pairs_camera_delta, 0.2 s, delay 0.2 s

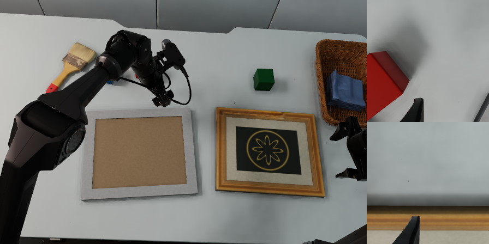R 417 93 851, -22 41 89, -5 90 -43, 99. L -72 -95 886, 15 32 94, 48 80 -35, 99. Camera 852, 6 -42 -91

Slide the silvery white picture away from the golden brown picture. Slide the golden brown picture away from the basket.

R: position x=+0 y=+0 z=+0 rotation rx=-0.1 ry=+0.0 rz=+0.1 grip=+1 | L: position x=+97 y=+106 z=-34 rotation rx=-2.3 ry=+2.1 rz=+17.1 grip=+1
